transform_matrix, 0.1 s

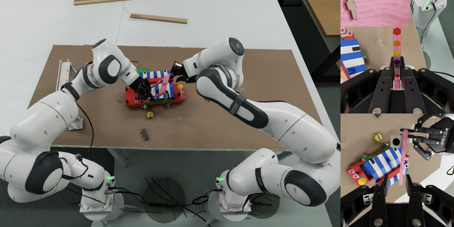R 386 -39 370, 24 55 -80, 16 79 59, 35. L 334 73 273, -20 -54 -82, -97 21 9, 11. Camera -189 -7 1126, 46 -1 -89, 0 -100 2
right matrix: -0.957 0.162 0.240 0.386 0.272 0.789 0.551 -0.039 -0.100 0.593 -0.799 0.370; gripper: 0.035
left matrix: -0.121 -0.973 -0.197 0.334 -0.812 0.211 -0.544 0.073 0.571 0.094 -0.815 0.273; gripper: 0.011

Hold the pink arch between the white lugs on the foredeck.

right matrix: -0.957 0.159 0.241 0.387 0.270 0.785 0.558 -0.040 -0.100 0.599 -0.794 0.368; gripper: 0.034
left matrix: -0.064 -0.985 -0.158 0.335 -0.798 0.145 -0.585 0.060 0.599 0.089 -0.796 0.269; gripper: 0.000
